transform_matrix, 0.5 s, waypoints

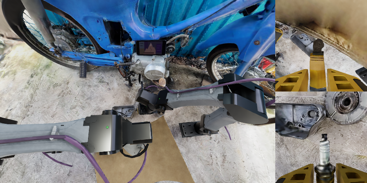R 135 -52 151, 7 28 -96, 4 -96 -28, 23. L 15 66 320, 14 -5 -99, -72 68 -14, 19. Camera -31 29 810, 41 -9 -91, -10 -99 5
right matrix: 0.997 0.038 0.073 0.135 0.016 -0.958 0.285 -0.052 0.081 -0.283 -0.956 0.151; gripper: 0.023
left matrix: -0.683 -0.716 0.143 0.015 -0.727 0.684 -0.049 0.066 -0.063 -0.137 -0.989 0.320; gripper: 0.019

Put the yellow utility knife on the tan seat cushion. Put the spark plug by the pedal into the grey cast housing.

right matrix: 0.994 -0.052 0.095 0.159 -0.077 -0.959 0.271 0.086 0.077 -0.277 -0.958 0.095; gripper: 0.000
left matrix: -0.937 -0.284 0.203 -0.109 -0.308 0.946 -0.099 0.011 -0.164 -0.155 -0.974 0.323; gripper: 0.000
